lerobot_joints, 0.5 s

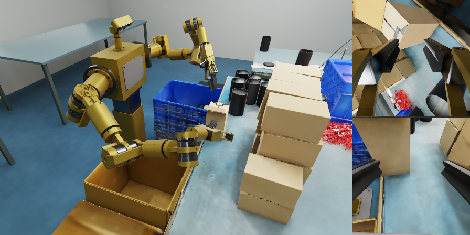R joints -31 49 94 -53 79 106 -69, 617 -263 120, 18 83 -52, 98 -20 2, 91. L joints -14 94 -36 -64 -67 92 64, 529 -27 223, 39 -54 -74, -43 61 -67, 40. Camera 695 -1071 736, -28 78 -56, 94 34 0
{"right_j1.pos": -31.1, "right_j2.pos": 48.9, "right_j3.pos": 94.3, "right_j4.pos": -53.4, "right_j5.pos": 79.3, "right_j6.pos": 106.2, "right_j7.pos": -68.5, "right_grip.pos": 100, "left_j1.pos": -14.5, "left_j2.pos": 94.3, "left_j3.pos": -35.6, "left_j4.pos": -64.0, "left_j5.pos": -66.9, "left_j6.pos": 91.7, "left_j7.pos": 64.5, "left_grip.pos": 43}

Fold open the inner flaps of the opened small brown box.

{"right_j1.pos": -36.8, "right_j2.pos": 52.5, "right_j3.pos": 92.0, "right_j4.pos": -45.2, "right_j5.pos": 79.9, "right_j6.pos": 97.0, "right_j7.pos": -78.5, "right_grip.pos": 100, "left_j1.pos": -14.5, "left_j2.pos": 94.3, "left_j3.pos": -35.6, "left_j4.pos": -64.0, "left_j5.pos": -66.9, "left_j6.pos": 91.7, "left_j7.pos": 64.5, "left_grip.pos": 44}
